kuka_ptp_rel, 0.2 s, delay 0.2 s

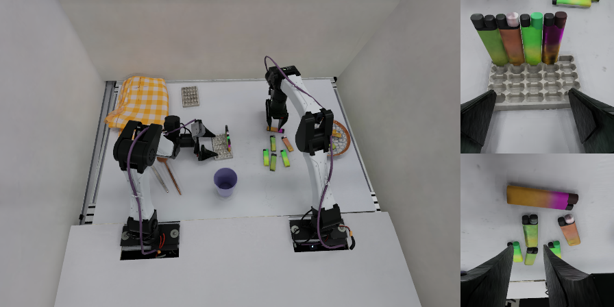R joints 14 145 140 -89 -1 18, 419 -185 61, -9 1 -100, -7 -100 0, 34. L joints -12 122 48 45 70 28, 362 74 27, 10 -98 -17, -99 -10 0, 90. Camera -153 38 917, 47 -3 -88, -4 -100 2

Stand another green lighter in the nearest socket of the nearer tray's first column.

R: PTP_REL {A1 0.08, A2 -1.69, A3 -4.76, A4 4.37, A5 0.41, A6 0.24}
R: GRIP(43.3)
L: PTP_REL {A1 0.06, A2 0.20, A3 -0.33, A4 1.56, A5 0.21, A6 -0.62}
L: GRIP(89.6)
